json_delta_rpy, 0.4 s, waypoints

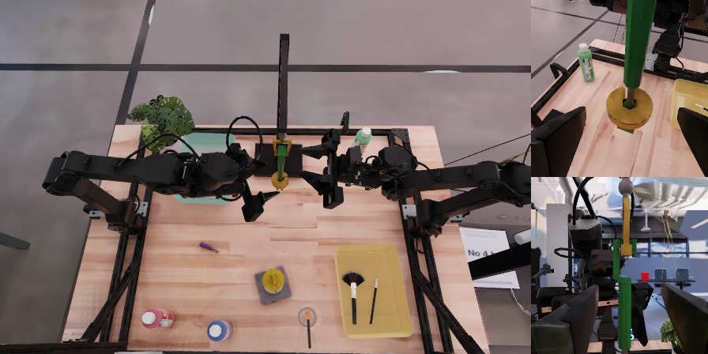R 34 -56 403, 3 94 34, 100 -4 1, 49. L 23 15 332, 29 -82 -49, -94 -34 1, 72. Camera -296 12 1025, 43 2 -90, 1 -100 -1

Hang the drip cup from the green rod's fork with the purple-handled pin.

{"right": {"position": {"x": 0.1, "y": 0.0, "z": 0.0}, "grip": 0.63}, "left": {"position": {"x": -7.2, "y": 18.9, "z": 10.7}}}
